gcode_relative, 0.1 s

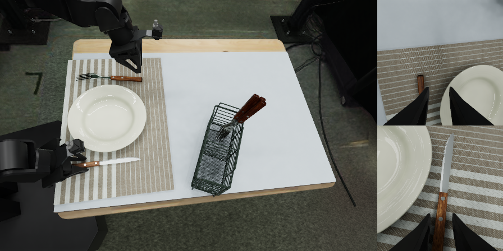R 277 -108 20, 58 -3 -81, -6 -100 0, 29. L 492 93 107, 25 -30 -92, -36 -91 20, 28. Camera 403 -337 650, 26 35 -90, 92 -37 13

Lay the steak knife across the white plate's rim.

T1 G91 G1 X-0.2 Y0.3 Z0.3 A0.0 B0.0 C0.0 S27.0
T2 G91 G1 X15.6 Y-19.7 Z10.5 A-3.0 B-4.6 C0.4 S28.3
